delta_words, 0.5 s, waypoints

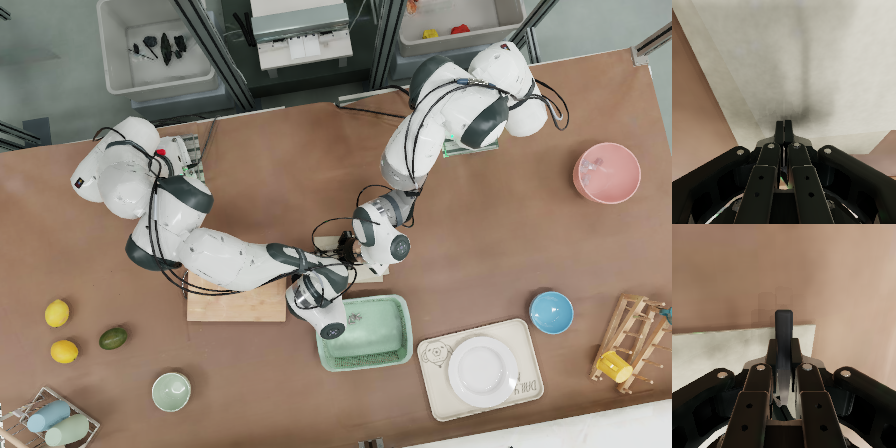R -63 1344 -1, -15 81 56, -13 -58 81, 12. L 0 1359 11, -47 88 -3, 3 -1 -100, 4. Camera 1380, 0 100 8, 100 0 0

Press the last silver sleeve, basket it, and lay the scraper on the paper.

R left 66 up 28 near 16 ccw 1 tipleft 1 close 12 L right 21 up 53 near 26 tipaway 0 close 4
